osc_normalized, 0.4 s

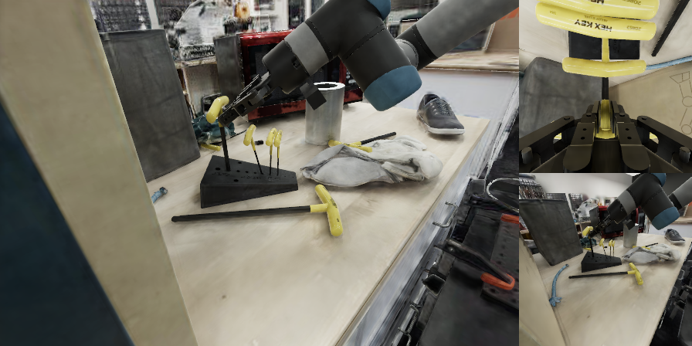R 676 362 159, 59 57 -57, -70 72 1, 13. Camera 295 643 293, 65 -59 -49, -70 -71 -7

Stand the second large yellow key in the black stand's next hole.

[0.000, -0.003, 0.005, 0.001, -0.004, 0.000, 0.35]
